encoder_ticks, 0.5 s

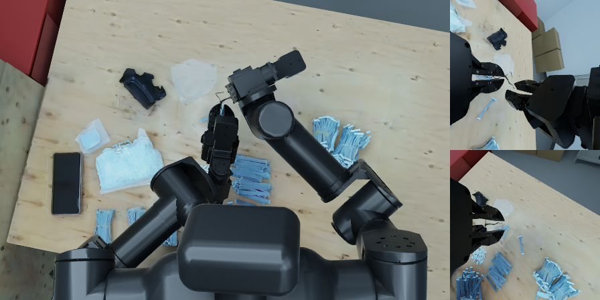R joints -24 -10 43 -93 -107 -19 -90, 439 -33 159, 16 7 -99, -89 -42 -17, 25. L joints 0 19 -47 -110 32 33 51, 400 15 147, 80 -6 -60, -15 -98 -10, 7. Camera 87 19 1496, 16 -1 -99, -4 -100 0
1779,1936,2537,995,831,1837,1025,25,2047,2261,1510,797,2411,2426,2625,7

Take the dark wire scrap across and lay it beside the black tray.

1671,1764,2651,949,624,1991,1071,56,2093,2359,1551,785,2443,2362,2559,0
